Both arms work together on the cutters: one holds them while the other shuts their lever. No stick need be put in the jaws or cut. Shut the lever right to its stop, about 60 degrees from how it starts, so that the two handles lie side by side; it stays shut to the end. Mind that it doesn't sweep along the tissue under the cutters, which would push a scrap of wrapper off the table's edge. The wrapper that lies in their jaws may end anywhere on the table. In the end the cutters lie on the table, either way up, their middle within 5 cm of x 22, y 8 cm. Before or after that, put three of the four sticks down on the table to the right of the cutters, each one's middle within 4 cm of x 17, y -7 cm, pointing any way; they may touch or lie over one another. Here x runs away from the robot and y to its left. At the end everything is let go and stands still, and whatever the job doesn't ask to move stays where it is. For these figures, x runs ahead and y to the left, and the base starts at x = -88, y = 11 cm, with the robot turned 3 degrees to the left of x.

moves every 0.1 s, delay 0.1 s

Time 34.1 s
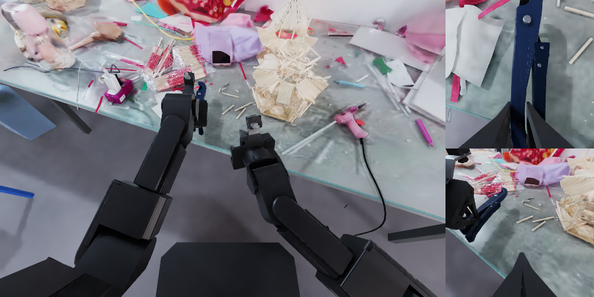C559 R514610330474536590596500527000e585605240 L480623350502586551600500496017e446603258

R542491491497503499500 L497521498e495498499
R531495493497502499500 L497516497498501502490
R529493493498502499500 L493512498
R532493492496502500500e521491485 L493511500
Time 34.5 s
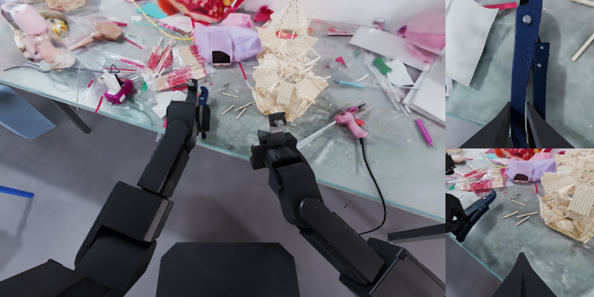C559 R526607328477539589597500525000e594602237 L481628350502586551600500496017e446603257

R541492490496503499500e527487482 L494512499
R532494493498504499500 L494510499
R527493493498502500500 L494507499
R529493492496502500500 L495504499
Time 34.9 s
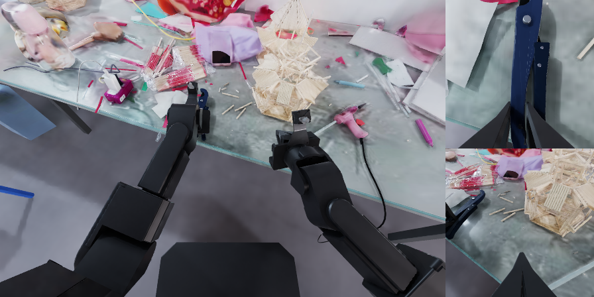C559 R537605326479543588597501523000e602599233 L481630350502586551600500496017e446603257

R535493492497503498500 L495503499
R527493493 L495503499
R517496494498501500500 L495503499
R516498495 L495502499
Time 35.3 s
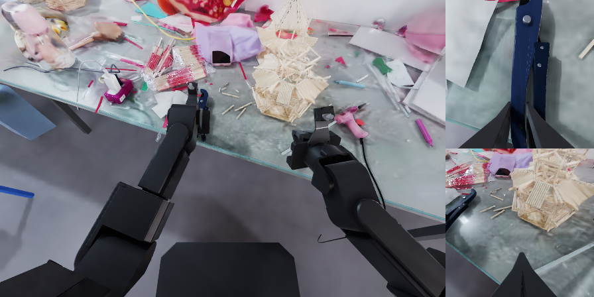C559 R547602325482546587598500521000e608595231 L480631350502586550600501496017e446603257

R514498495498501500500 L496501499
R515498494
R512498495498501500500 Le495497503
R511499495 Le495496503
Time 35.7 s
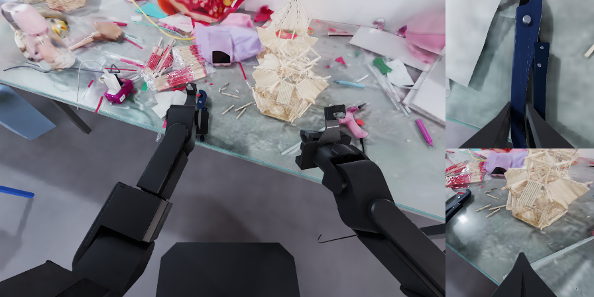C559 R551601324482547587598500520000e612593229 L480631350501587550600501496017e445603257

R511499495498501499500
R511500495 L500498501
R510499496 L500498501
R507500496 L500498501
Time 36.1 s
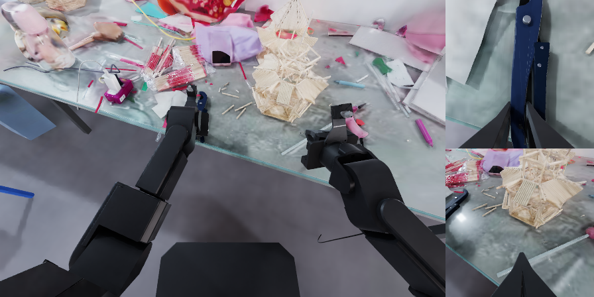C559 R554601324483548586598500519000e614591229 L480632349501587549600501495017e444603257

R504500496 L500498501
R502501496 L500497501
R503501496 L500497501
R503501496 L500498501
R503501496 L500498501
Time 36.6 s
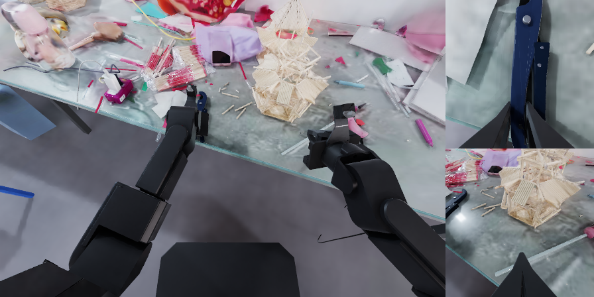C559 R555601323483548586598500519000e615590228 L479632349501587550600501496017e444603257

R502500497 L500497501
R502499499 L500497501
L500497501
L500498501
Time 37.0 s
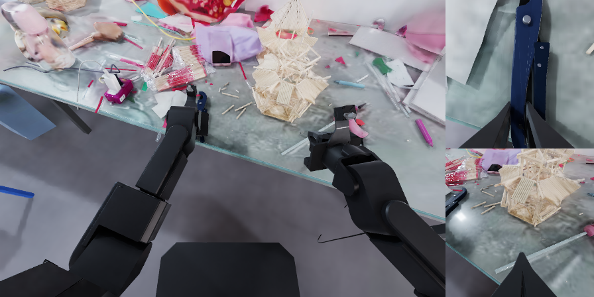C559 R555601323483549586598500519000e615590228 L479632349501587550600501496017e444603257

L500498501
L500498500
L500498500
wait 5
L500498500500500500514
L500498500500500500506
L500498500
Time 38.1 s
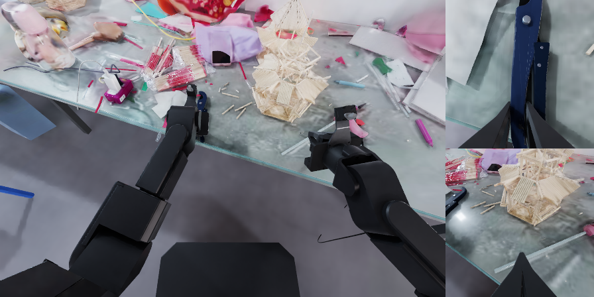C559 R555601323483549586598500519000e615590228 L479632350501587550600501496021e444603257

hold
L500501498
L500501498
L500497498
L500493498
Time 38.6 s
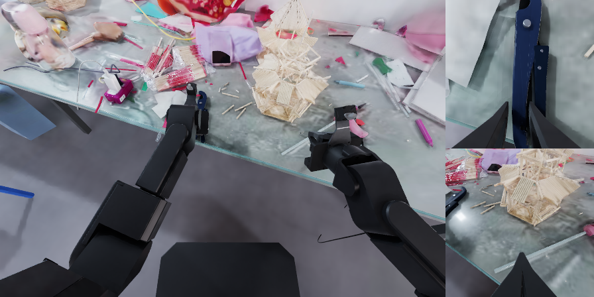C559 R555601323483549586598500519000e615590228 L479631350501587550600501496023e444603258

L500489499
L500488500
L500482501
L500476502
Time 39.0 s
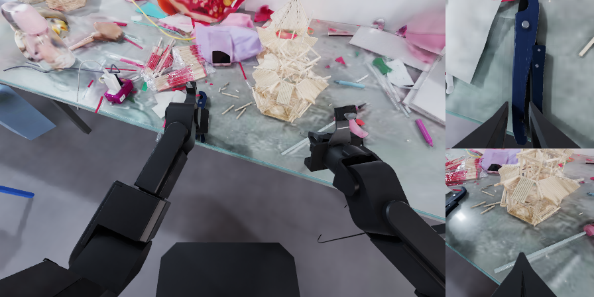C559 R555601323483549586598500519000e615590228 L480629349501587549600501496023e443603258

L504475506503506499500
L508479509504511499500
L509487508503514499500
L511491508503516498500
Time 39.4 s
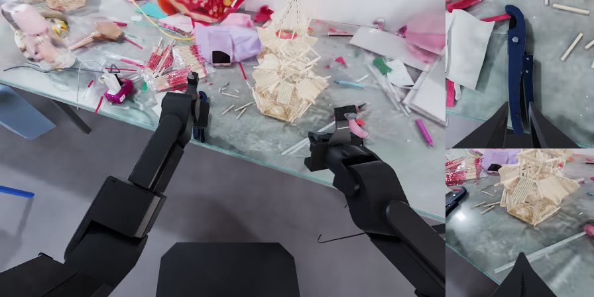C559 R555601323483549586598500519000e615590228 L482621350508586550599500485023e441601261

L510493509503516499500
L509495509503516500500
L510498509503516500500
L509502508501516499500
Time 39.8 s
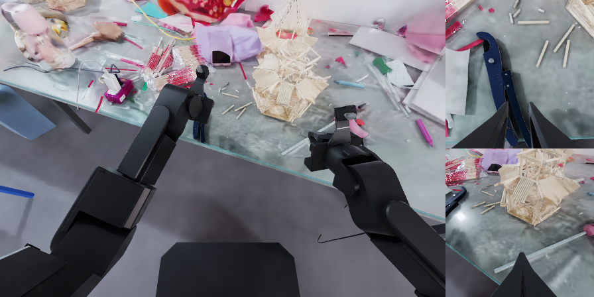C559 R555601323483549586598500519000e615590228 L488617354523582552592499460023e435598265

L508504508501516499500e485485516
L507504511502515500500
L506506510501515501500
L508508509500514500500
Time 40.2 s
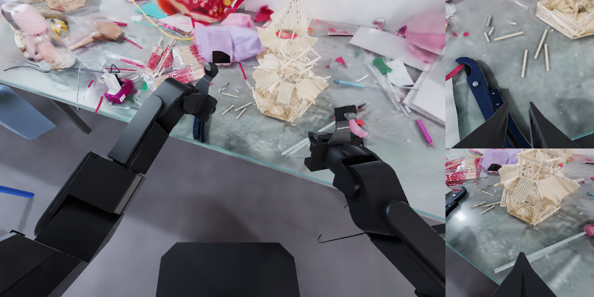C559 R555601323483549586598500519000e615590228 L494617356538579548578500438023e430593270

L504511509499507501500
L501512508
L503511505
L504509504
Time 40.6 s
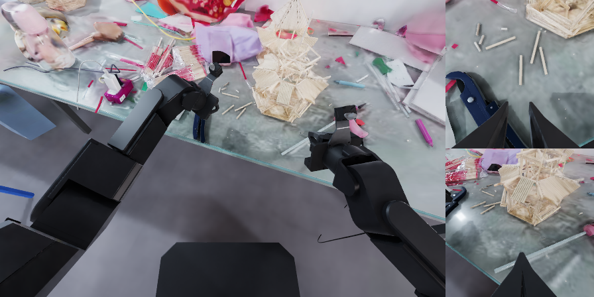C559 R555601323483549586598500519000e615590228 L495619359542579545572500431023e429590275

L506507505
L508506505
L508507505
L506505503
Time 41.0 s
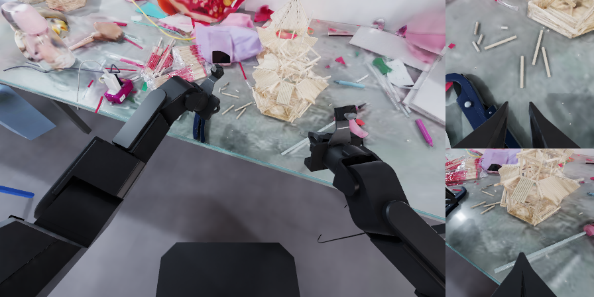C559 R555601323483549586598500519000e615590228 L497621361542579545572500431023e431590276

L503503502
L502502501
L502502501
L502502501
L502502501
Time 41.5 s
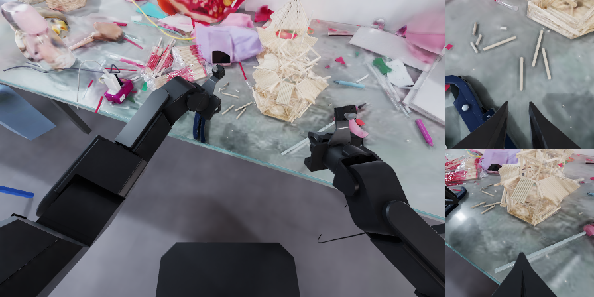C559 R555601323483549586598500519000e615590228 L497622361542579544572500431023e431589276

L502500501
L502499500
hold
hold
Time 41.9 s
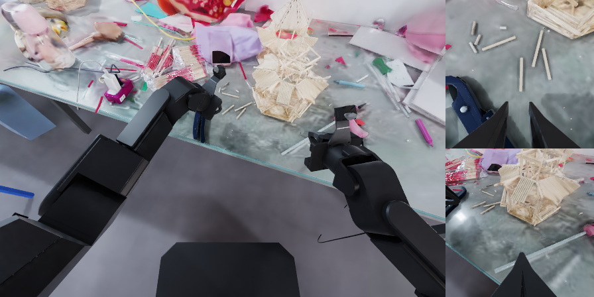C559 R555601323483549586598500519000e615590228 L498623362542579544572500431023e432589277

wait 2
R499498500
hold
R499498500 L507509506500501499507
R499498500 L514518511501501499507
R499498500 L515522513499500500505
L513519511
R499498500 L507514510
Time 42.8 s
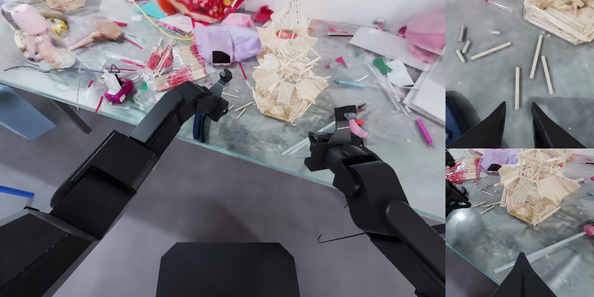C559 R555601323483549586598500519000e615590228 L503629366544578545572500430028e437589280

L504509507
R500498500 L503506505
R500498500 L503504505
L503503505
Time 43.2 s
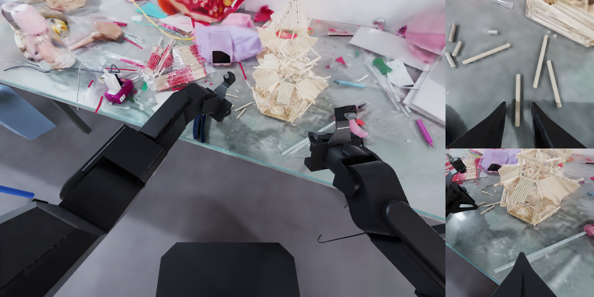C559 R555601323483549586598500519000e615590228 L505633368543578544572500431028e440587283

L503503504
L501503501
L500503499
L500503498499500501471
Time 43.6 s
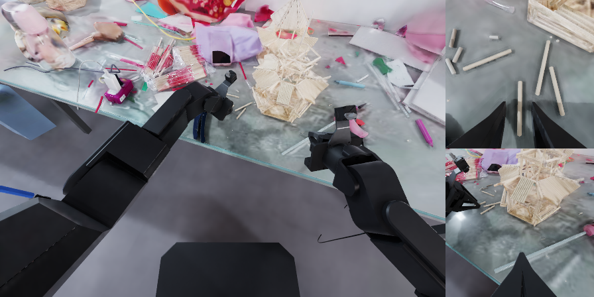C559 R555601323483549586598500519000e615590228 L506633370543578545572500430028e441586285

L500503498499500501471
L497503500499500501485
L495503500
L495503500
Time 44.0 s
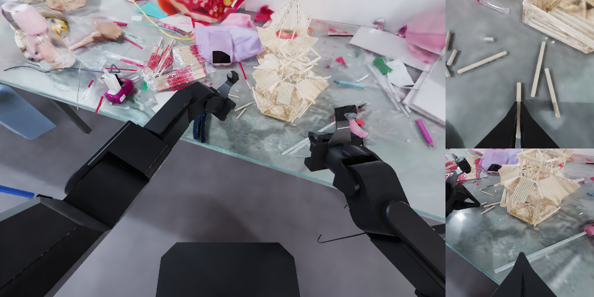C559 R555601323483549586598500519000e615590228 L508633370544578544571500429003e442586285

L496502499
L498494498
L500485497
L505474493
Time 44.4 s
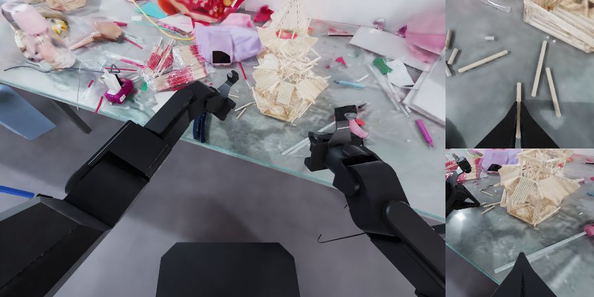C559 R555601323483549586598500519000e615590228 L507633369542580543571500430003e442586285

L510468489502500497498
L514469487503501496498
L513472486503501496498
L509479492502501497498
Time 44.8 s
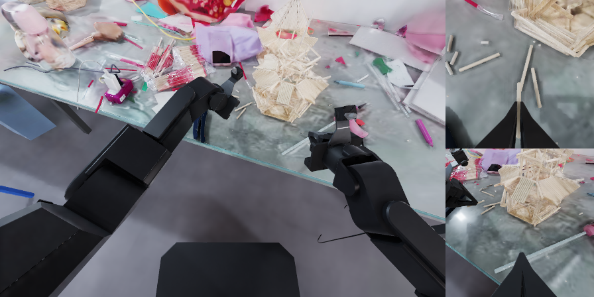C559 R555601323483549586598500519000e615590228 L510626365541580543572501430003e442588283

L506485497502501497498
L503490500501500497498
L502490500
L502490500
L502490500
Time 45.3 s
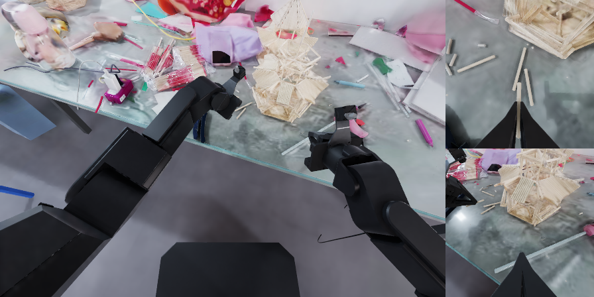C559 R555601323483549586598500519000e615590228 L511624364542580544572501430003e442589282

L501493500
L501496499
L501497499
L500498500
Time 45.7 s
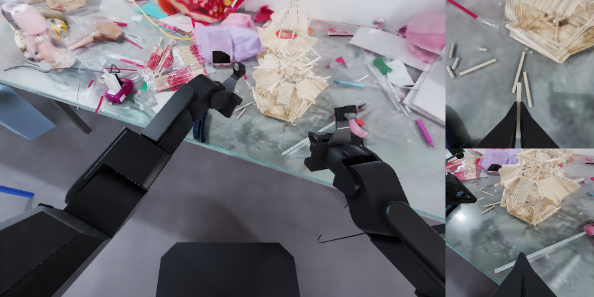C559 R555601323483549586598500519000e615590228 L511622364543579544572500430003e442589281

L500498500
hold
L500498500
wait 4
L506499488
L513499477
L519502467
L521502467
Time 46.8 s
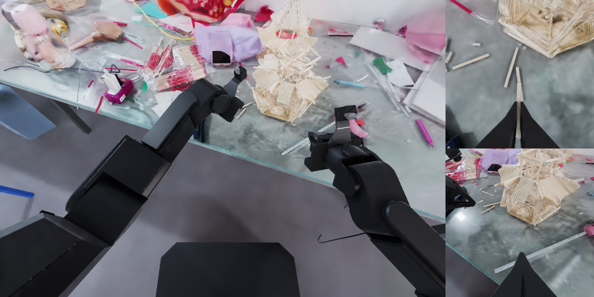C559 R555601323483549586598500519000e615590228 L512623359543579544573499432003e442592278

L524500469502502501498
L519498478502502501498
L515504484
L510508489
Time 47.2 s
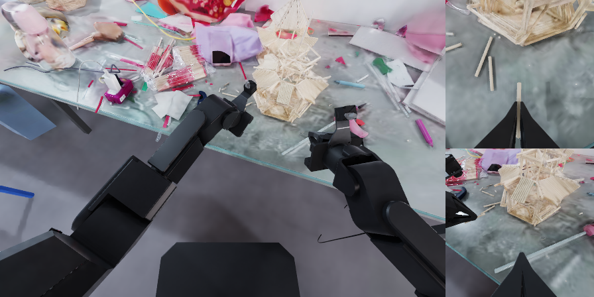C559 R555601323483549586598500519000e615590228 L518624349542579545573500431003e444597271

L509512488
L509511489
L508508492
L506507495
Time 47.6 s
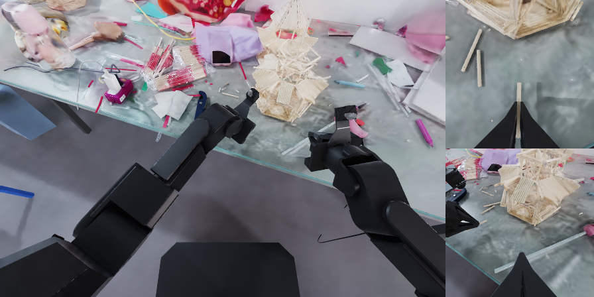C559 R555601322483549586598500519000e615590228 L520628346543579545573500431003e445598268

L504509497
L503510497
L502513497
L502513497
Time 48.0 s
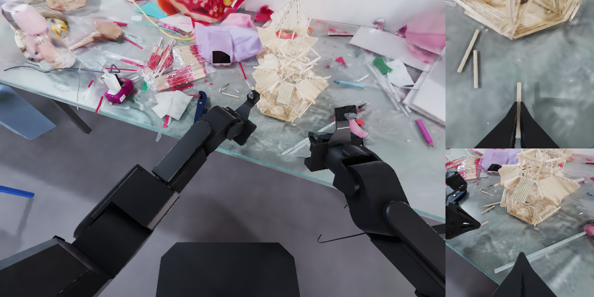C559 R555601322483549586598500519000e615590228 L521629346543578546573500431003e445599268

L502511497
L503507497
L503506497
L503505497
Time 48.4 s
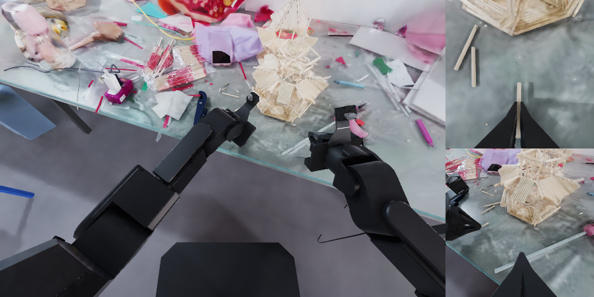C559 R555601322483549586598500519000e615590228 L521631346543578546573500431003e445599268

L503505497
L503505497
L502504498
L501501499
hold
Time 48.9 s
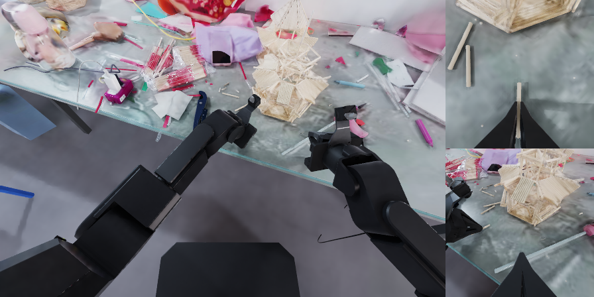C559 R555601322483549586598500519000e615590228 L521632345542579545572501431003e446599268

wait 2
L500499500500500500514
L500499500500500500510
L500499500500500500507
hold
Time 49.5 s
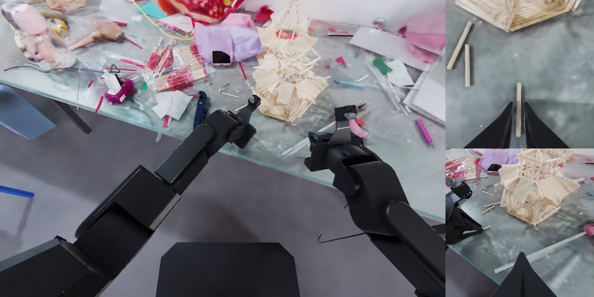C559 R555601322483549586598500519000e615590228 L521632345542579545572501431012e446599268

hold
hold
L500487500
L499476501
L490463509504496496506
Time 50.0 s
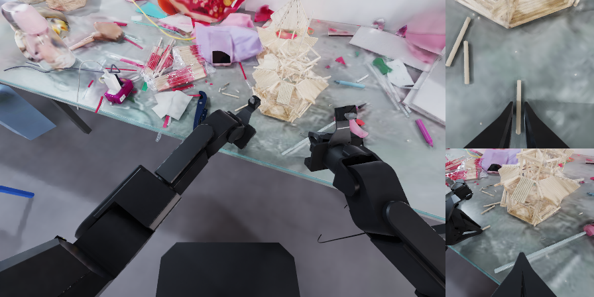C559 R555601322483549586598500519000e615590228 L521632344541580543572501430012e445599268

L480455518508492493506
L473466521509490493500
L471482518507491494500
L476493512504492496500
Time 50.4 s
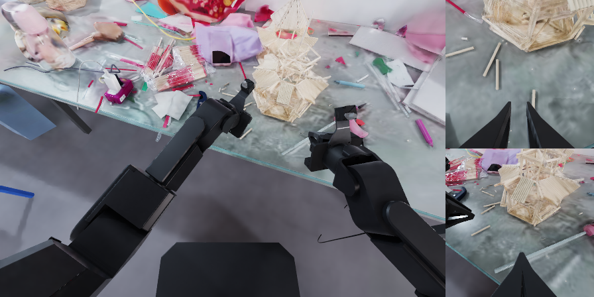C559 R555601322483549586598500519000e615590228 L516621349542573554578501437017e443599267

L481494510503493497500
L489494510503497498500
L494497510
L494500510
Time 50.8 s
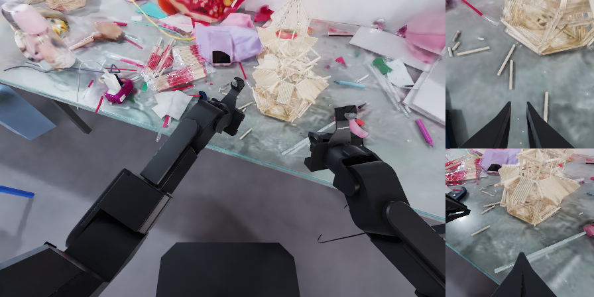C559 R555601322483549586598500519000e615590228 L512621352542570558581500442017e442599265

L494503510
L496500511
L497498513
L498498512
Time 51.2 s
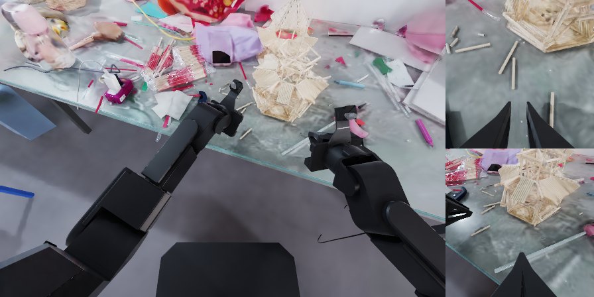C559 R555601322483549586598500519000e615590228 L512624353541570558582500442017e442599265

L499496508
L498494506
L498493506
L498493505
